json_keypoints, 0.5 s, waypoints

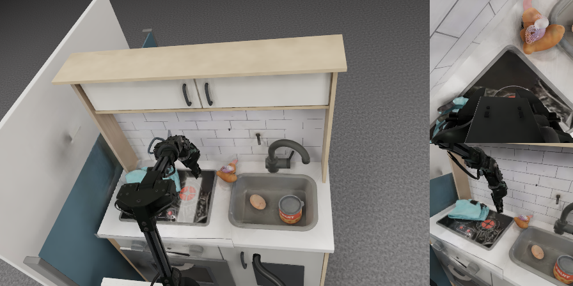R 372 35 73, 19 -3 -98, -74 -67 -12, 38. Camera -210 -242 855, 64 21 -74, 11 -98 -18
{"arm": {"points": [348.8, 38.7, 190.7, 393.2, 54.2, 76.5, 350.7, 15.6, 69.4]}}

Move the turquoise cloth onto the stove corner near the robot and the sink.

{"arm": {"points": [307.3, 167.6, 185.7, 336.9, 178.8, 66.3, 283.1, 156.5, 65.1]}}
